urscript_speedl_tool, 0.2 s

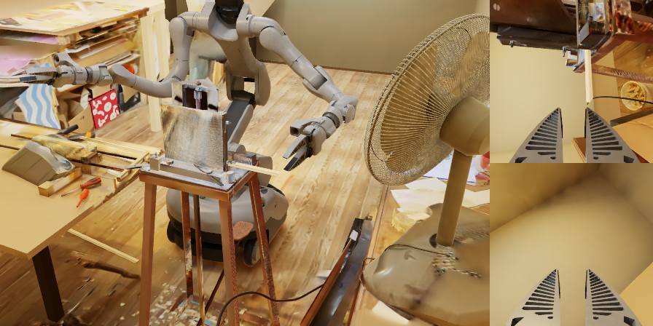R -810 498 1685, -59 -21 -78, -70 62 36, 49. L 139 676 1331, -61 22 -76, 10 97 20, 43. Base. Camera 825, 0 46 89, 100 0 0

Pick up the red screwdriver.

speedl(in_tool([0.000, 0.000, 0.000, 0.00, 0.00, 0.00]), a=5) # right
rq_move(151) # right
speedl(in_tool([0.001, -0.045, -0.024, 0.00, 0.00, 0.00]), a=5) # left
rq_move(160) # left
set_base([0.000, 0.000, 0.00])
